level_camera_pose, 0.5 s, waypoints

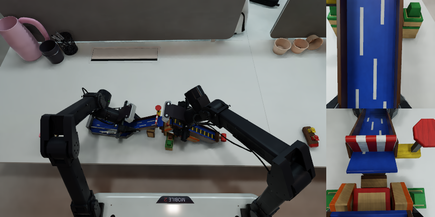R 9 749 317, -61 78 10, 15 0 99, 67. L -141 809 340, 83 54 -13, -15 0 -99, 51. Camera 865, -4 89 46, 100 4 0
R502687329439578510515500599067 L465702335583554487485500401051

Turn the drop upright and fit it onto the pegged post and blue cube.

R502687329439578510515500599026 L464702335583554487485500401068
